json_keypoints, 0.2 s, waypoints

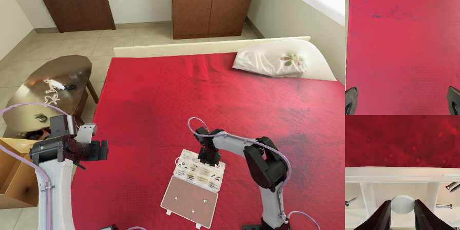R 324 -124 28, -2 -1 -100, -42 -91 2, 23. L 273 353 317, 46 -1 -89, 0 -100 1, 90. Camera -67 56 907, 64 -1 -76, -6 -100 -3
{"right": {"points": [325.8, -123.1, 147.8, 332.7, -104.7, 27.5, 314.6, -143.7, 28.2]}, "left": {"points": [218.0, 354.5, 423.6, 273.3, 298.3, 317.9, 273.6, 407.9, 316.5]}}

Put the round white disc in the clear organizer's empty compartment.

{"right": {"points": [331.3, -122.5, 143.2, 337.6, -107.2, 23.0, 321.8, -140.1, 23.5]}}
